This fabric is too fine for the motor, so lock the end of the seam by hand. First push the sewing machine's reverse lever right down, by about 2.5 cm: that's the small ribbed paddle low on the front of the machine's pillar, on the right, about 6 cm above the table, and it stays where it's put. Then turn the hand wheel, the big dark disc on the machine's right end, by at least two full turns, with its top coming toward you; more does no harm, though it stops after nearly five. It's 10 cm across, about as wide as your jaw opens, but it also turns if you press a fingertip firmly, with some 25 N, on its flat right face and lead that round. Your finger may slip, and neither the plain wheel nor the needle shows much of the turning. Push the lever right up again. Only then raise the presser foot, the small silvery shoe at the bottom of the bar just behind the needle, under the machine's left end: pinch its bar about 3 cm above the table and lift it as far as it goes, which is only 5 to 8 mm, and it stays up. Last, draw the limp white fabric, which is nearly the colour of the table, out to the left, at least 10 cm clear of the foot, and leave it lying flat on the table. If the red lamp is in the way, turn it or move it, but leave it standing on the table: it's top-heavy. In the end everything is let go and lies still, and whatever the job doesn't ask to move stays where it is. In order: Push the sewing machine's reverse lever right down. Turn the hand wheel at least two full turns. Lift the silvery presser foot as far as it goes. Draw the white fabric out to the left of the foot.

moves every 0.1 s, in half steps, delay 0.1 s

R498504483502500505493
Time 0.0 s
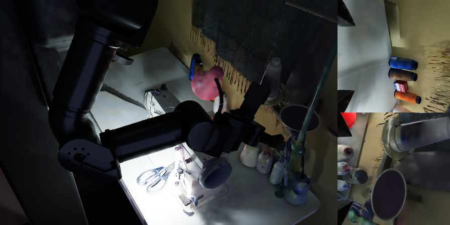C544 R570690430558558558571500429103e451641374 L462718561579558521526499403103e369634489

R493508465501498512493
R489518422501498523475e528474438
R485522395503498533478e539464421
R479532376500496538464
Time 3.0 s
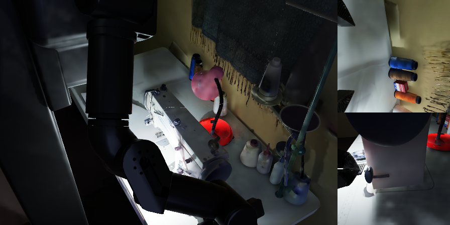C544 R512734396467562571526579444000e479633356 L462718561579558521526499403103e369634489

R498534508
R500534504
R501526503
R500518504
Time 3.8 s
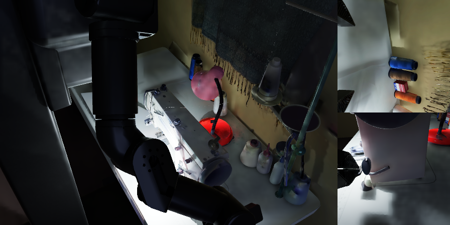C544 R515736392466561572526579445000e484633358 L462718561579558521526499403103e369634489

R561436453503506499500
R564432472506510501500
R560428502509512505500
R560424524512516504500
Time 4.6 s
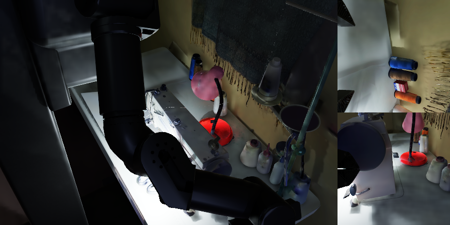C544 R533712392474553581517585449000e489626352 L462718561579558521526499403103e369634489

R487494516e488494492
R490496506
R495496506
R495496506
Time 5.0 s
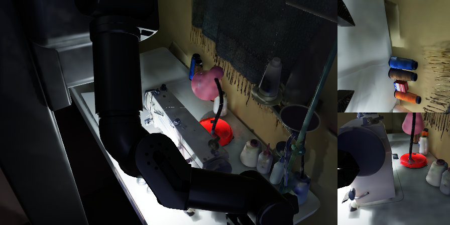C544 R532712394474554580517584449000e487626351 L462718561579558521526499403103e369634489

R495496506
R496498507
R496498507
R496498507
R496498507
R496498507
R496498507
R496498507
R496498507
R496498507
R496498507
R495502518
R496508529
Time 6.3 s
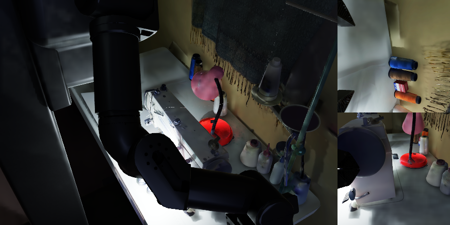C544 R532712394475555580517584448000e488626351 L462718561579558521526499403103e369634489

R507510535
R515510537507500504500
R521504542510500503500
R526496545508498502500
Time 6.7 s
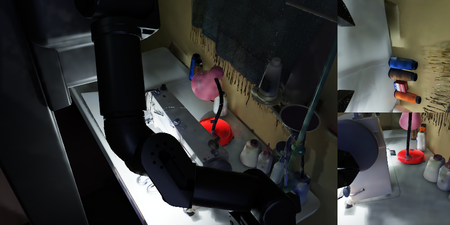C544 R536715396475556579517583446000e491628354 L462718561579558521526499403103e369634489

R526484545508498502500
R524476544508500502500
R520466540510500503500
R516460538510500503500
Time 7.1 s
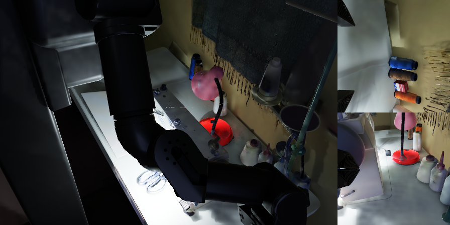C544 R541713400475557578517582446000e495628356 L462718561579558521526499403103e369634489

R509454534511500501500
R502450530511500501500
R492450525508500502500
R483452520508498502500
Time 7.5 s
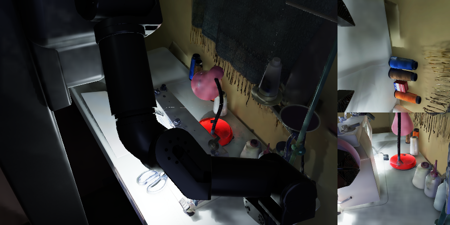C544 R544706401475557578517582445000e495626354 L462718561579558521526499403103e369634489

R475456514510498503500
R468460510510500503500
R461468507510500503500
R457474505510500503500
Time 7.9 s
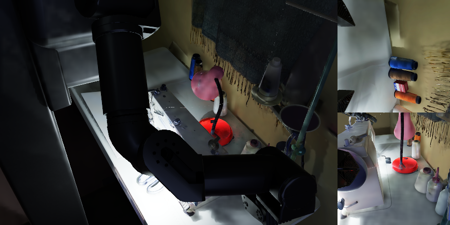C544 R540701399476557579518582446000e491624350 L462718561579558521526499403103e369634489

R453486503509500505500e468484479
R452492502509500505500e472484481
R450502501508498506500
R453510503508498506500
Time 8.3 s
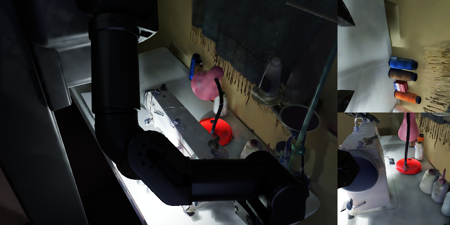C544 R534701395476556579518583447000e486622347 L462718561579558521526499403103e369634489

R461518507508500506500
R462528507506500505500
R471534512506500505500
R480534517506500505500
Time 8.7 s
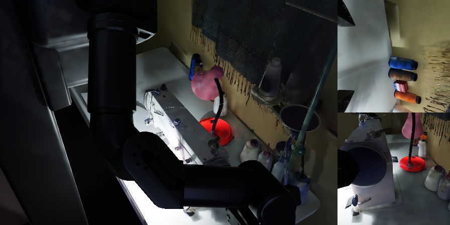C544 R531706393476556579518583447000e484622347 L462718561579558521526499403103e369634489

R490532524506500505500
R499530529507498504500
R509522534507498504500
R515516537507500504500
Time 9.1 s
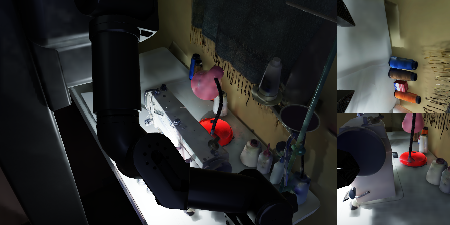C544 R532713394475556579517583447000e488625351 L462718561579558521526499403103e369634489

R520508540507500504500
R524500544508500502500
R526488545508500502500
R526480545510500503500
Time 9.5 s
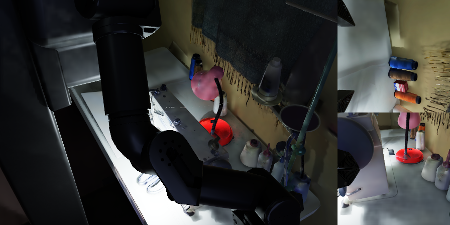C544 R538715397475557578517582446000e493627354 L462718561579558521526499403103e369634489

R524470544511498501500
R519464541511498501500
R511456535510500503500
R506452532510500503500
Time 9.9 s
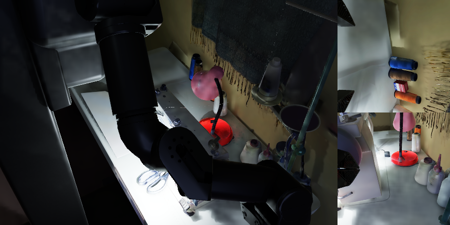C544 R543711400475557579517582446000e496626355 L462718561579558521526499403103e369634489

R497450528508500502500
R488452523508500502500
R478454516510500503500
R471456512510498503500
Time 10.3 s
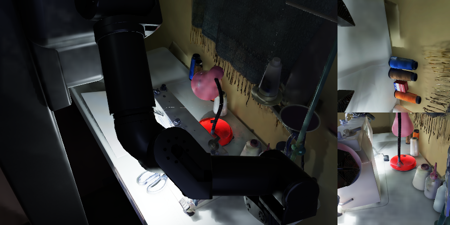C544 R543704400475557579517582446000e494624352 L462718561579558521526499403103e369634489

R464464508510498503500
R459470506510500503500
R455478504509500505500
R452488502509500505500e471482478
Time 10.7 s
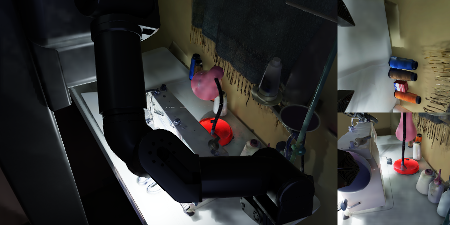C544 R538700398476557579518582446000e489622348 L462718561579558521526499403103e369634489

R452498502509500505500e473484482
R451506499506498505500
R457514505506498505500
R462520507508500506500
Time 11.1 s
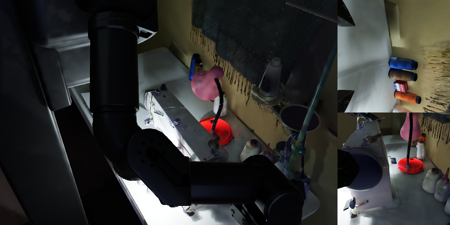C544 R533702395476556579519583447000e485620346 L462718561579558521526499403103e369634489

R468528510508500506500
R473536513506500505500
R484532521506500505500
R493530526506500505500
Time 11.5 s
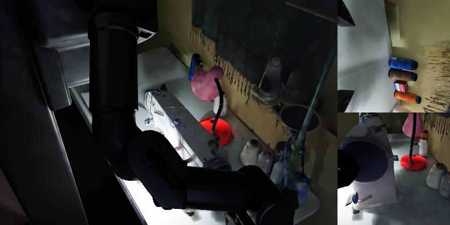C544 R531709393476556579517583447000e486622347 L462718561579558521526499403103e369634489

R504526531507498504500
R511522535507500504500
R518512539507500504500
R523506543508500502500
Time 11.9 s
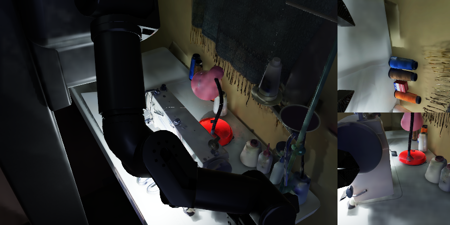C544 R534715395475556579516583446000e491625351 L462718561579558521526499403103e369634489

R526494545508500502500
R528486546508500502500
R526474545509500500500
R523466543511498501500
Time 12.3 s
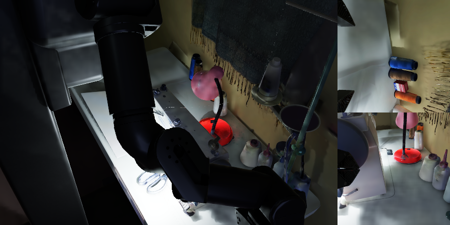C544 R540715399475557578517582445000e496626354 L462718561579558521526499403103e369634489

R522468523510498503500
R524472506510500503500
R516488490506500501500
R514500478
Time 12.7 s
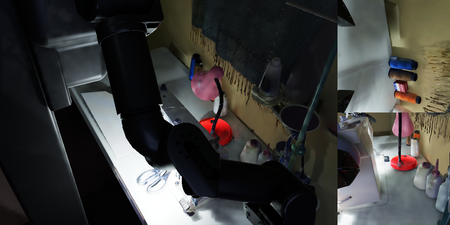C544 R544710400474552581516585450000e500625355 L462718561579558521526499403103e369634489

R506504480
R505500491
hold
hold
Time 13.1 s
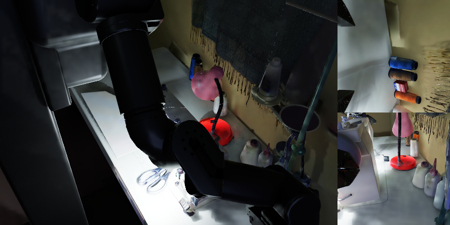C544 R545710398474553581516585450000e501624355 L462718561579558521526499403103e369634489

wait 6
R482514491496494495514 L502502496500502500492
R465528480492486489508 L502502492500504500492
R438548468487478482516 L507506481500510500485e475488539
R419562460484472478511 L509510473500516500488e469484556
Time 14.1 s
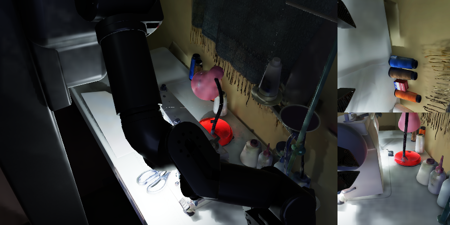C544 R540716394472560575529580447009e496624353 L463717560580557519524499403095e368633491

R409570466492476480518 L507518461499526502484
R412576475502480483513 L510520455498528499488
R420576494505484487511 L517520450499530497484
R427572510505488491506 L520520448501532498489e497500557
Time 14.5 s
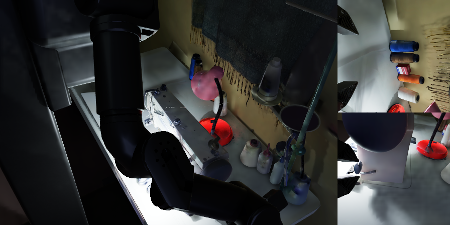C544 R524731389469566569548573452027e486627352 L465721551582557503504499400077e365632500

R443560527504492493500 L520520448500532500484e501502559
R453552534503494495500 L518522448500534500489
R470532536504496497500 L521520446499534497484
R476520533 L520520448499532497489
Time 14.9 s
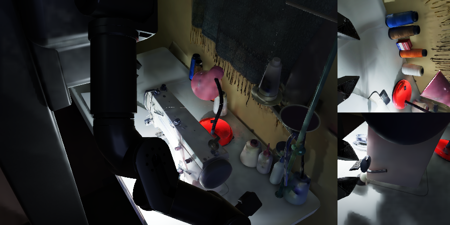C544 R514741395468565569554572456029e481631355 L469725539581556483481498402061e367634509

R484512530 L521520450499532497484
R482510531 L522520448501534498489
R484496514495510509500 L523518451501532498484
R488482501493518519500 L524518449499532497489
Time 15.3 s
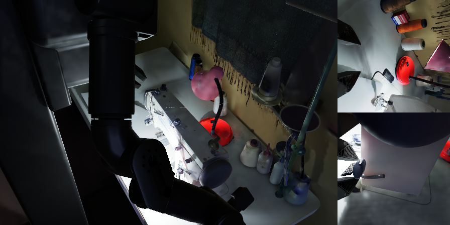C544 R511743399469566569551573453030e480633356 L472729528576555464458498409044e373637516

R497470494495524527493 L524518449499532497484
R503466495499526533493 L525518452501534498489
R505472498499518524494 L523518451501534498493
R508482502497510510500 L525518452500532496500
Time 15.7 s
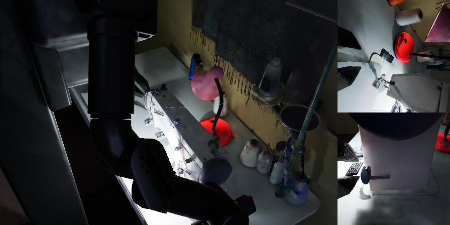C544 R510737398467561572527579445024e481632355 L476733516565554447438498422030e382642521

R514492489 L525518452500532496500
R520498479 L526518450499532497500
R540486462501500498504 L527514453499530497500
R553472451501498498505 L527514457499528497500
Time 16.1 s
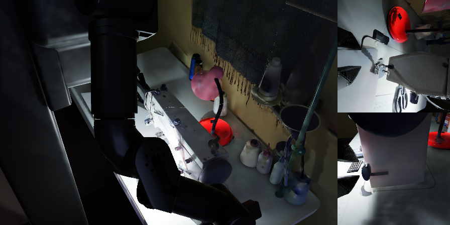C544 R514735394467561572525579445024e484630355 L479737505552552433421499438029e393646524

R559466447500496496505 L523510465499522497500
R552470452 L521508473499518497500
R534478468 L514506482501512498500
R524486481 L513502489501506498500
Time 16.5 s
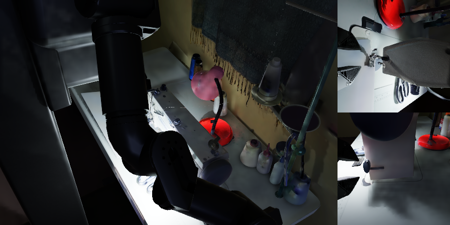C544 R524729385467561572528579445028e491627354 L482739500543552426414500449029e403648526

R510494494 L505500494
R504500497 L502500496
hold
hold
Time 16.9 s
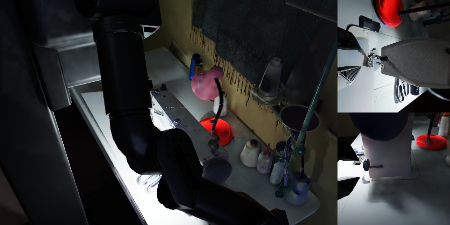C544 R525728383467562572528579445028e492627354 L482739499543551426413500450029e405648526

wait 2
L514514478
L524526458
L534528443
L537528442
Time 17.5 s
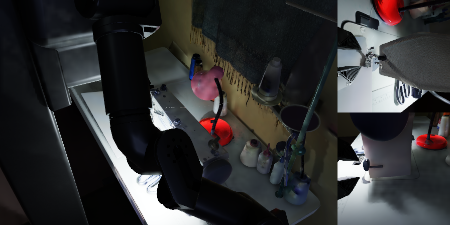C544 R525728384467561572528579445028e492627354 L485744492543552426413500450029e410649524

L533518449
L528508458
L517502475500498500491
L509500487499500502491
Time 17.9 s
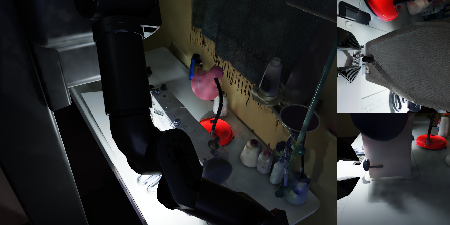C544 R525728384467561572528579445028e492627354 L491747484543552426413501450027e416651521

L501500494499500502474e496498507
L499498497500500500478
L499494502501500498486
L501490503500500500486
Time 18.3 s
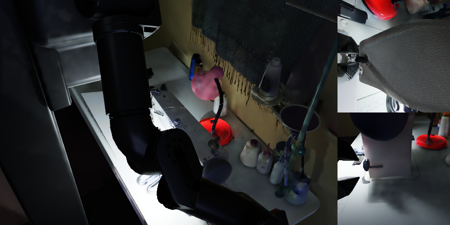C544 R525728384467561572528579445028e492627354 L491746483543552426413500450015e415650521

L499488502500500500486
L499488502
L498492504498498499514
L497492505498500499506
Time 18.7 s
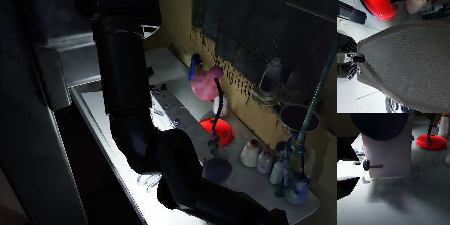C544 R525728384467561572528579445028e492627354 L491745483543552426413500450016e412650521

L493494514500500500511
L487496520500500500507
L466492543503498504505
L449488564504496505500e437482535
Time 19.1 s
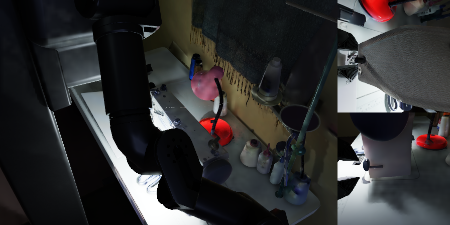C544 R525728384467561572528579445028e492627354 L490742487543552426413500450027e406649523

L423490570512490511505e392468534
L402498564521488520505
L378496552527482523509
L364500549531478527507
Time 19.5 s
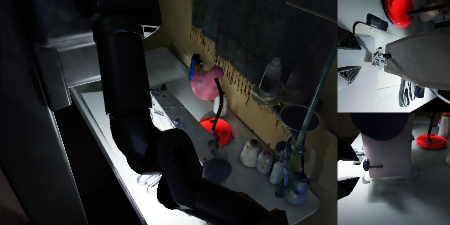C544 R525728384467561572528579445028e492627354 L475741502545566439420499440032e386641527

L354502543533478533509
L357498541533478533507
L372502539528480528509
L383510539522482523507
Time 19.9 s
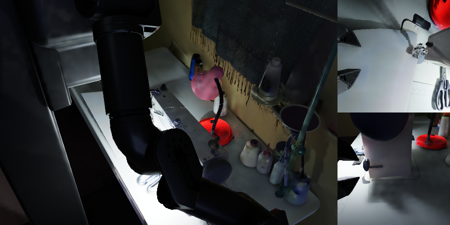C544 R525728384467561572528579445028e492627354 L449742512536586465431499427042e365628525

L412522540515488515500
L434530540510494512500
L462526534505498507500
L481518524
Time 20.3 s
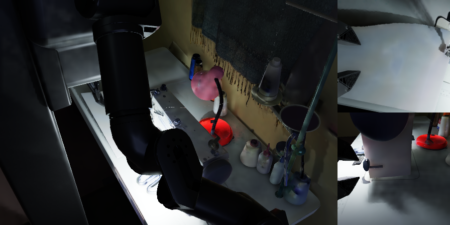C544 R525728384467561572528579445028e492627354 L436747519531591473435499424046e360623524

L494508515
L500502509
L502500505
L500500504
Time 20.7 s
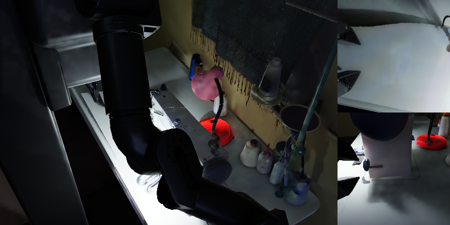C544 R525728384467561572528579445028e492627354 L435748521531591474435500424046e360623524

L500500504
L500500504
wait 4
L500506500
L500512500
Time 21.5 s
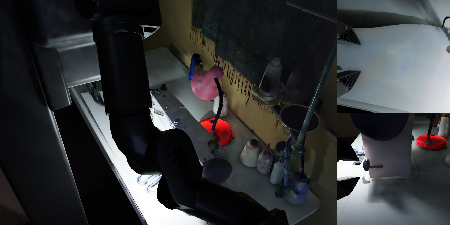C544 R525728384467561572528579445028e492627354 L435748522531592474436500424046e361623525

L499514497
L500514496
L495510504
L491506513
